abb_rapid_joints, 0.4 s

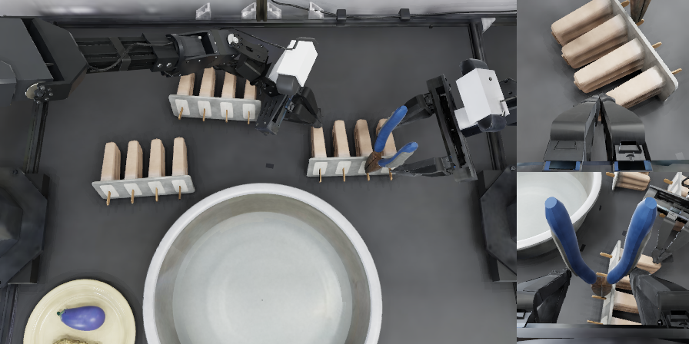R joints -49 -26 66 81 46 -119, 92 -190 156, -12 84 -52, 99 16 4, 59. L joints 31 39 -2 -73 44 108, 181 -94 53, -33 -74 -59, -91 40 0, 0. Camera -149 3 795, 30 1 -95, 0 -100 -1
T_ROB_R: MoveAbsJ [-48.7,-25.9,65.5,81.2,46.3,-119.0], vmax, fine, tool0;
T_ROB_R: g_MoveTo 59.1;
T_ROB_L: MoveAbsJ [30.5,38.8,-2.3,-73.3,43.8,107.7], vmax, fine, tool0;
T_ROB_L: g_MoveTo 0.0;

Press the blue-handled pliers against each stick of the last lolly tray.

T_ROB_R: MoveAbsJ [-49.3,-25.5,67.6,82.0,46.1,-120.3], vmax, fine, tool0;
T_ROB_R: g_MoveTo 18.4;
T_ROB_L: MoveAbsJ [30.3,39.0,-2.7,-72.3,44.2,107.1], vmax, fine, tool0;
